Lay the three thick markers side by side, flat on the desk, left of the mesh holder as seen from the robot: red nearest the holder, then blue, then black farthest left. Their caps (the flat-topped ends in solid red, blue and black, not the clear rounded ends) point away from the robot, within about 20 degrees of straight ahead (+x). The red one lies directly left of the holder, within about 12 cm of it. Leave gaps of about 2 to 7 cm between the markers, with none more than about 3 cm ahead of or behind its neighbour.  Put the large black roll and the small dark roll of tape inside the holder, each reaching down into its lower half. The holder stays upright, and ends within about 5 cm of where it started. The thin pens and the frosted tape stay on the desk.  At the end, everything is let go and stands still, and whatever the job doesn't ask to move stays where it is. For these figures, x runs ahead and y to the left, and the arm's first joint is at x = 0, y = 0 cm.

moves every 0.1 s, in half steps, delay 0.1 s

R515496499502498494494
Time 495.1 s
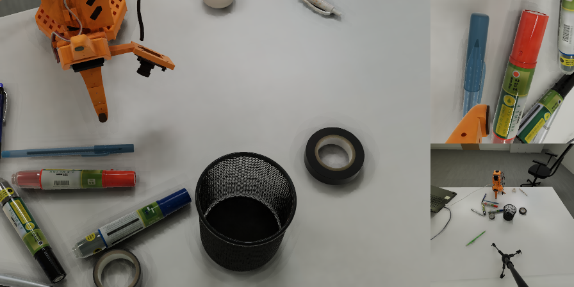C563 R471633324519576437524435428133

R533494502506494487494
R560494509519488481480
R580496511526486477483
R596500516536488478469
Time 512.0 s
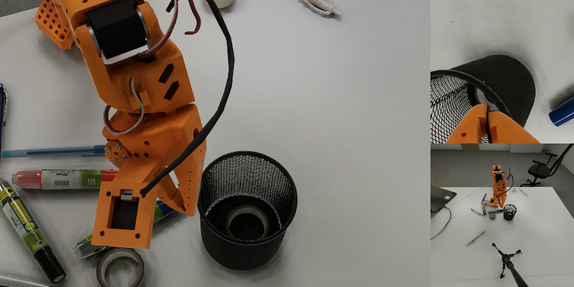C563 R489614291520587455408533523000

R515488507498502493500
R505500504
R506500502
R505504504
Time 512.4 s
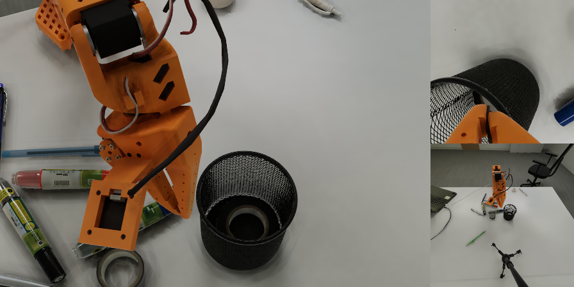C563 R491612291522585452410536523000

R505504504
R486528504510488514514
R465552504519476527507
R451574497526464538511
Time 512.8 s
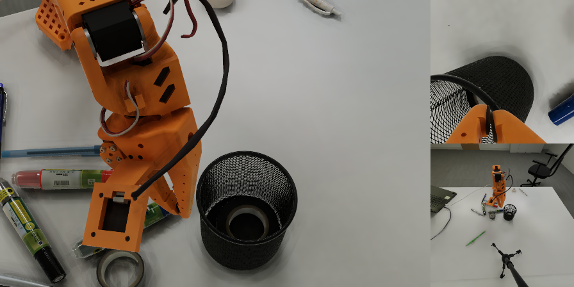C563 R489615291519588456405528515008

R439592493533456540506
R461574490522472524507
R485548487508488509500
R500524494503494503500
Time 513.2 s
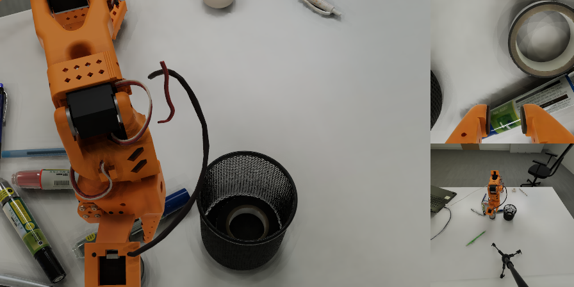C563 R481630290508596475400508497015

R504510501
R504502501
R504502501
R504504501
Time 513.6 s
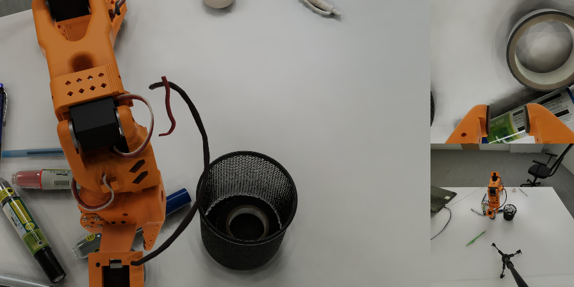C563 R481631290508596475400507497015

R504504501
R501504503
hold
hold
R504502501
R504502501
R501504503
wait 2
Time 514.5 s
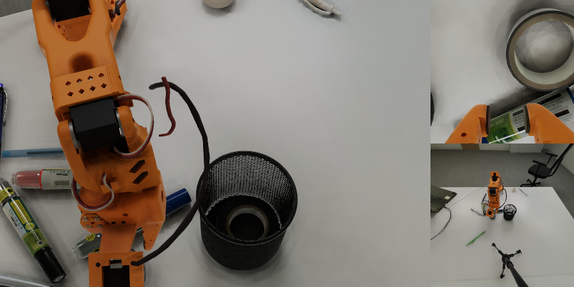C563 R481631290508597475400507497015

hold
hold
R497524495
R494544492504500501500
R497550491504500501500
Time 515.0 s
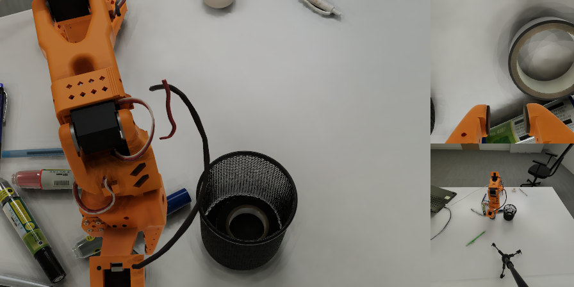C563 R481634289508596474400508497015

R498546487
R499534489
R499528489
R494512494498502499492
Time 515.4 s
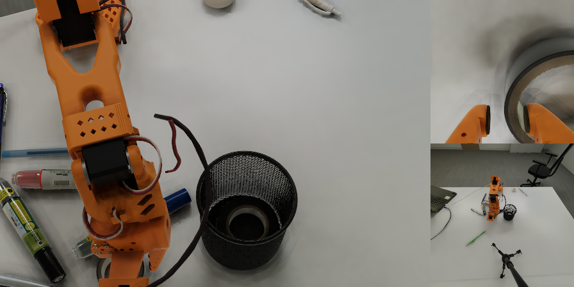C563 R481642287508597476400507497015

R489500501500502500492
R494500504502502501489
R503500503500500500494
R502500501500500500495
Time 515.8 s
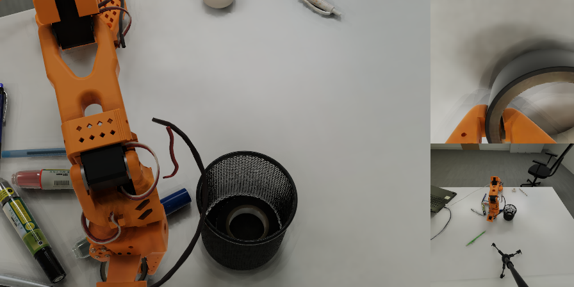C563 R480643287507597476400507498005

hold
hold
hold
R499482504
R496462507
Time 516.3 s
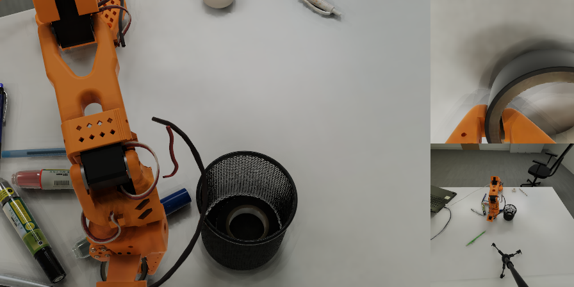C563 R480643287507597476400507498005

R514428515494510494496
R533406523490520486496
R543396529486530479496
R550396535484534472496
